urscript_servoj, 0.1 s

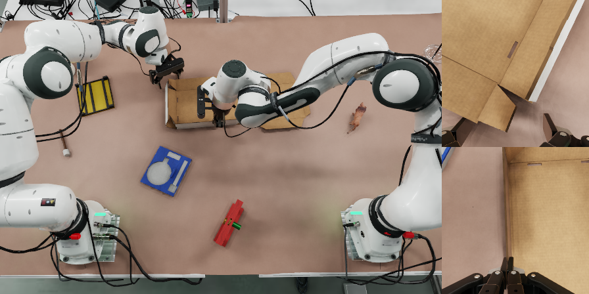R joints 12 52 47 -100 -45 141 -13, 388 47 48, -2 21 -98, 100 4 -1, 4. L joints -1 54 -28 -84 19 121 116, 601 263 5, -23 -2 -97, -51 85 11, 89. Camera -91 14 1037, 34 1 -94, 0 -100 -1
servoj([0.2036, 0.9108, 0.8277, -1.7452, -0.7909, 2.4549, -0.2294]) # right
rq_move(244) # right
servoj([-0.0182, 0.9364, -0.4933, -1.4665, 0.3315, 2.1154, 2.0283]) # left
rq_move(0) # left

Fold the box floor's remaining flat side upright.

servoj([0.2050, 0.9077, 0.8210, -1.7474, -0.7972, 2.4606, -0.2213]) # right
rq_move(255) # right
servoj([0.0026, 0.8747, -0.5139, -1.5522, 0.3117, 2.1249, 2.0114]) # left
